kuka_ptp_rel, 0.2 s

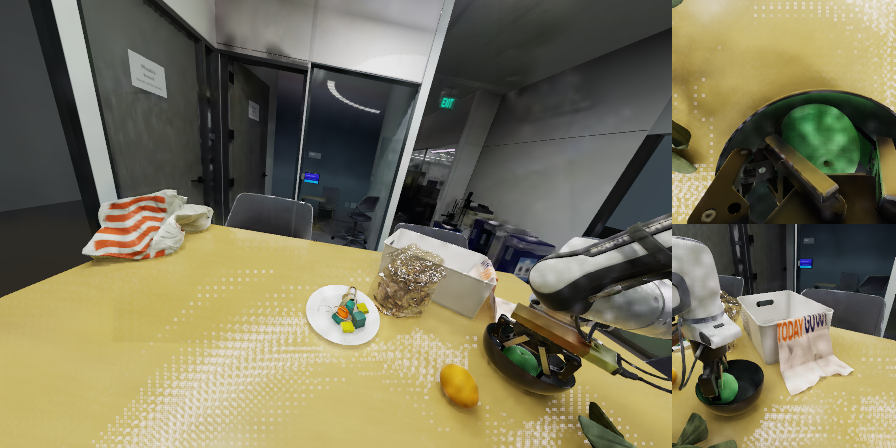R joints -43 -14 39 -159 18 147 36, 376 -44 37, -1 3 -100, 83 56 1, 68. Camera 87 515 444, 94 -13 -32, -8 -98 17

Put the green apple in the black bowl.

PTP_REL {A1 0.16, A2 0.09, A3 -0.19, A4 0.04, A5 -0.34, A6 0.18, A7 -0.03}
GRIP(81.7)
